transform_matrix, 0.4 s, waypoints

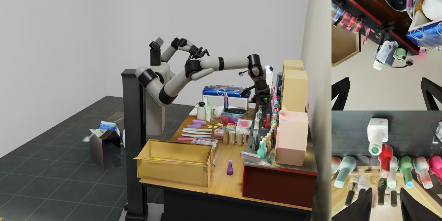R 623 -214 292, 31 -7 -95, 20 98 -1, 35. L 322 253 409, 79 2 -61, -33 85 -41, 90. Base. Camera 309 -1974 890, -10 93 -34, 99 11 0
right matrix: -0.930 0.198 0.310 0.623 0.186 0.980 -0.070 -0.214 -0.318 -0.007 -0.948 0.292; gripper: 0.035
left matrix: -0.507 -0.335 0.794 0.322 -0.528 0.849 0.020 0.253 -0.681 -0.409 -0.608 0.409; gripper: 0.090
base: 0.000 0.000 0.000

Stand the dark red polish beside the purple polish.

right matrix: -0.931 0.199 0.305 0.638 0.186 0.980 -0.070 -0.219 -0.313 -0.008 -0.950 0.238; gripper: 0.036
left gripper: 0.089
